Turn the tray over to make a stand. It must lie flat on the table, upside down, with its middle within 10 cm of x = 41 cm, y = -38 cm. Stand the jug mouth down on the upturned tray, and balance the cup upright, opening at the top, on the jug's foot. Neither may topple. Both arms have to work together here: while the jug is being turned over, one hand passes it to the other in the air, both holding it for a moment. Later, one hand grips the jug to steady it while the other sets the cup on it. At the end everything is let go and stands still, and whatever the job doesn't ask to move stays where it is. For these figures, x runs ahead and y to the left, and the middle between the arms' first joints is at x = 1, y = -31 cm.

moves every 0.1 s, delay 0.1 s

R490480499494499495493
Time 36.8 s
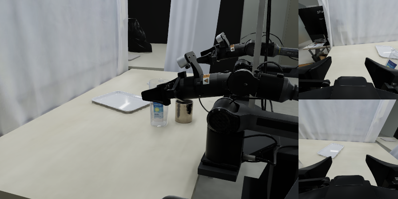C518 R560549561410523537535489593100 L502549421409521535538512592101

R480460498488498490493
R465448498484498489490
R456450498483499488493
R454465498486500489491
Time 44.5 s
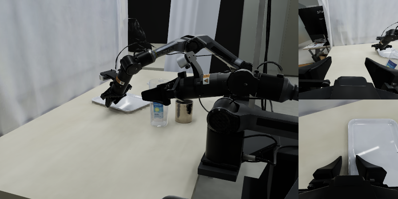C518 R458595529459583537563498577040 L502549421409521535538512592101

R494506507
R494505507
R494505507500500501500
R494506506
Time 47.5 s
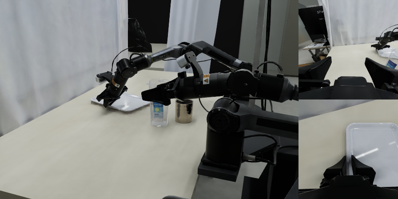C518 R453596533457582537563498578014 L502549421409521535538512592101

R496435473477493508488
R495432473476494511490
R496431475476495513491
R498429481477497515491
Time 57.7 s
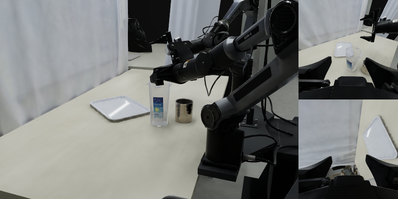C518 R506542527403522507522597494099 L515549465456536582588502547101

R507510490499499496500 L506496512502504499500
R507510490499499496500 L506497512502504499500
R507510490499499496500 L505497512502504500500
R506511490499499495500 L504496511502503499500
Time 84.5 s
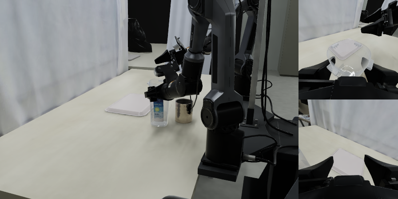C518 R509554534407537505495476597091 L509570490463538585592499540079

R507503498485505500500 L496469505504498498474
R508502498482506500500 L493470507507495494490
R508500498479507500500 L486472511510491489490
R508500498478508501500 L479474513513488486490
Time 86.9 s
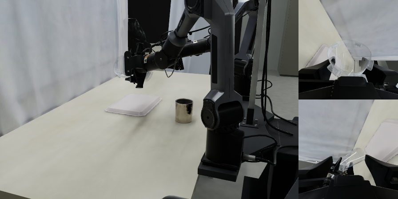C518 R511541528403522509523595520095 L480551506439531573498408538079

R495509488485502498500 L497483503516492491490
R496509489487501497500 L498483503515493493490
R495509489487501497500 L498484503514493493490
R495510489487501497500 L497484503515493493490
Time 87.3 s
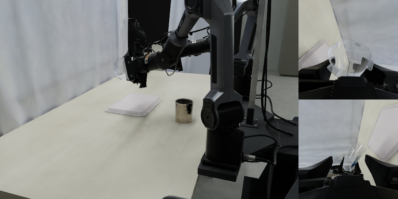C518 R510541526403522509522598500095 L479551506437530571483405525079

R496511489490500497500 L498484503512495495490
R498511492495500496500 L498484502509497498490
R499511494499499496500 L499484502506498501490
R500511495501498496500 L499484503505499502490
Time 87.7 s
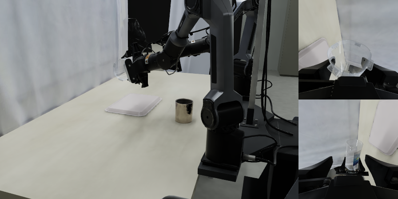C518 R509541524403522509521597489095 L479551506435530570475405517079

R500511495502498496500 L499484503505499502490
R500510495501498496500 L499484503505500503490
R500510495502498496500 L499484503505500503490
R500510495502498496500 L499484502505500503490
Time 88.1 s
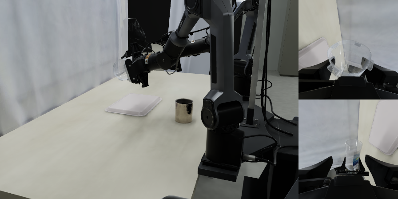C518 R509541524403522509521597488095 L479550507435530570474405516079

R500511495502498496500 L499485502504500503490
R500511495502497497500 L499485502504500503490
R500510495502497497500 L499485502504500503490
R500511495502497496500 L499485502504500503490
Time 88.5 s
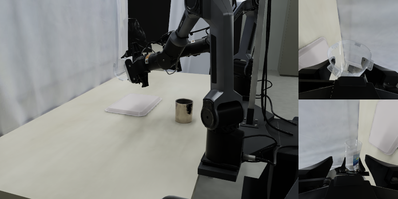C518 R509541524403522509521597487095 L479550507435529570474405515079

R500511495503497496500 L499485502504500503490
R500511495503497496500 L499485502503500503490
R500511495503497496500 L499485502503500503490
R500511495503497496500 L499486502503500503490
R500511495503497496500 L499487501503499503490
R501510495503497496500 L499487501503499503490
R501508496502498497500 L499487501503500503490
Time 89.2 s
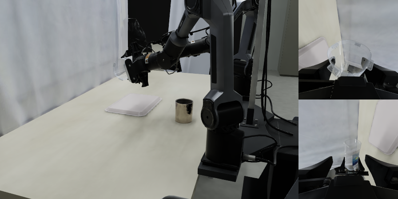C518 R509541524403523508522597488095 L479550507435529570474405515079

R501506497 L500487502503500503490
R501505498 L500488502503500503490
R501504498 L500488502503500503490
R501504499 L500488502503500502490
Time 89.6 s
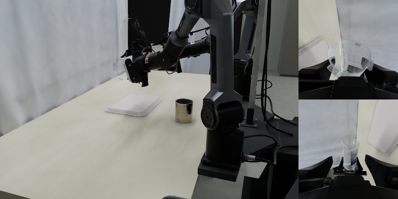C518 R508542523403524508523597489095 L478550507435528570474404514079

R501504499 L500489502503500502490
R501503499 L500489502502500502490
R501503499 L500489502502500502490
R487508500 L500489502502500502490
R472512502 L500489501502500502490
R472510502 L500489501502500502490
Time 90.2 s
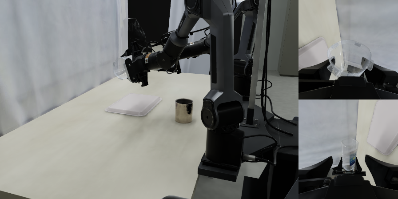C518 R506544523403524508524597490095 L478549507435528570474404514079

R469508501 L500490501502500502490
R465509501498500500500 L500489501502500502490
R461510502 L500489501502500502490
R461510501 L500490501502500502490
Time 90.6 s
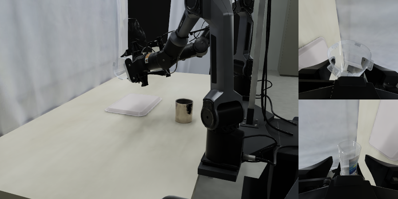C518 R495547524403524508524597490095 L478549507435528570474404514079

R470508501 L501490501502500502490
R477506501 L500489501502500502490
R487504500 L500489501502500502490
R494502500 L500490502502500502490
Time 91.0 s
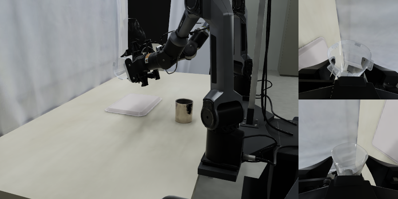C518 R485550525403524508524597490095 L478549507435528570474404514079

R498501500499500499460 L500490501502500502490
R499501501499500499460 L500490501502500502490
R499500501499500500468 L500489501502500502490
R499501501499500500476 L500489502503500502490
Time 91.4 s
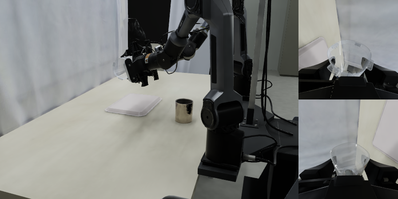C518 R485550525403525508524597490073 L478549507435528570474404514079

R499501500499500499476 L500489501503500502490
R499501501499500499476 L501489501503500502490
L500495501501500501490
L500501500500500500490
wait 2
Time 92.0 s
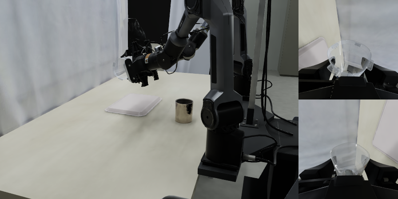C518 R485550525403525508524596490073 L478550507435528570474404514079

L500498500
L500497500
L500497500500500501522
L500497500500500501522
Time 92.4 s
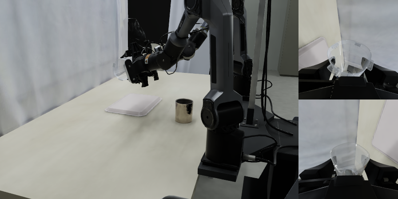C518 R484551525404526507525596490073 L478550507435528570473405514081

L500497500500500501516
R500494500
R500492501500501503490
R500493501500501503490
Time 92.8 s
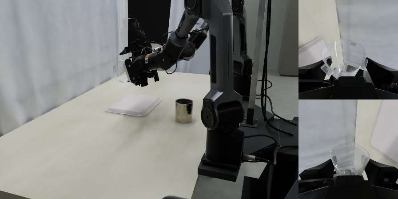C518 R485553525404528507527596489073 L478549507434527570474404513099

R499493501500501503490
R499493501500501503490 L512496489
R500493501500501503490 L522493479
R500493501 L528491472
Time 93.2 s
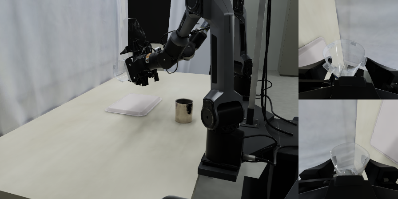C518 R485552525404528507527596488073 L480548505434527570475404513100

R500494501 L529492470498501502500
R500494501 L529493469496501503500
R498495503509498502490 L520500479491503508500
R497495505516495502490 L510505489488505512500
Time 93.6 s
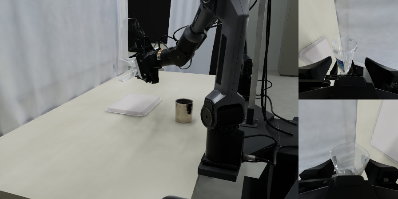C518 R484552525404527507527596489073 L489543496434526571478404515100

R496496507522493501490 L502510499485507515500
R496497507525493500490 L500511504484508517500
R496500507525492499490 L498513506483508518500
R496501506525492499490 L497515506482508518500
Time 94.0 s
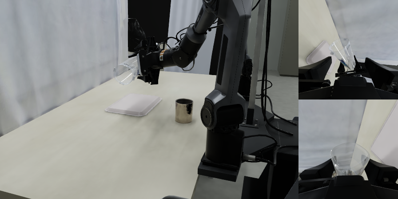C518 R483551527404526506527596511073 L491544496436525572495404529100

R496502506525492499490 L497516506482508518500
R497501506525492499490 L497515507482509518500
R497501506525492499490 L497515508483509519500
R497502506525492499490 L497515508483509519500
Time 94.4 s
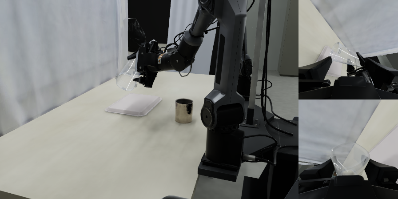C518 R482552530404527505526589538073 L490547498437526574517413545100

R497502506525492499490 L497514509484509519500
R497502506526492499490 L497513509484509518500
R497502507526492499490 L498513509484510518500
R497502507525491499490 L499514509484510518500
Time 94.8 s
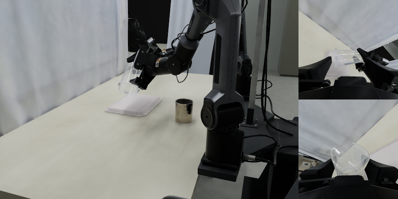C518 R481553532404528503524575562073 L489551500440526576540428556100

R497502507525491499490 L499515508485510518500
R498502507525492499490 L499516508485510518500
R498502507525492499490 L499516508485511518500
R498502508525492499490 L500517509485511518500
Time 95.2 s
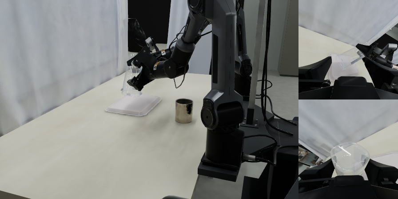C518 R481554535405530502519555581073 L489555503443527578559448561100

R498502508525491499490 L501517508486511518500
R498502508525491499490 L502517508486511518500
R498502507523492499490 L502517507487511517500
R498501506521493500490 L501515506488510515500
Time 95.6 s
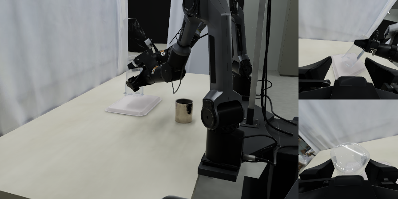C518 R481556538405532501511531594073 L490560505448528581576471559100

R498500505517494500490 L501514505490508513500
R498500505515494500490 L501513504492507511500
R498500505514495500490 L501512504493507510500
R499500505514495500490 L501512503493507509500
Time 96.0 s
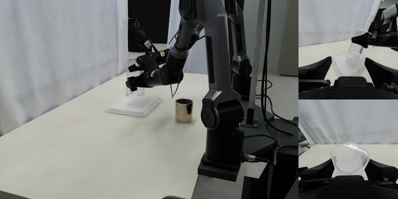C518 R481557540406534500505514599073 L490563507452529583584489553100

R499499504513495500490 L501511503494506508500
R499498502509496501490 L501509502496504505500
R498498500505498501490 L500507501498502502500
R498497500503499501490 L499505500
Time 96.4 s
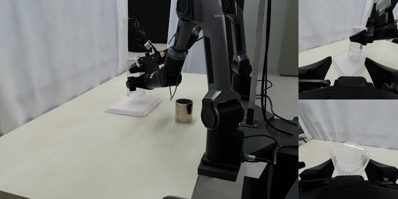C518 R481558541406535500501503600073 L491565508454529584588499548100

R498497500 L499505500
R498496500 L499505500
R498496500 L499505500
R498496500 L499505500
